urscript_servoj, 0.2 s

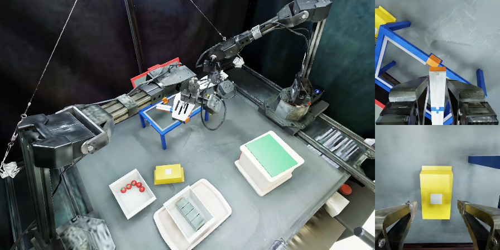R joints -48 10 25 1 54 -136, 262 -226 58, -1 0 -100, 2 100 0, 63. L joints 14 24 -15 13 68 64, 172 -20 166, 27 -16 -95, -55 79 -28, 19. Camera -246 265 681, 53 -38 -76, -59 -81 0
servoj([-0.8300, 0.1806, 0.4423, 0.0170, 0.9466, -2.3777]) # right
rq_move(1) # right
servoj([0.2450, 0.4272, -0.2599, 0.2348, 1.1858, 1.1160]) # left
rq_move(177) # left

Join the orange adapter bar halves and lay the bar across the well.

servoj([-0.8339, 0.1698, 0.4418, 0.0147, 0.9516, -2.3808]) # right
rq_move(0) # right
servoj([0.2512, 0.4758, -0.2927, 0.2621, 1.1735, 1.2891]) # left
rq_move(255) # left
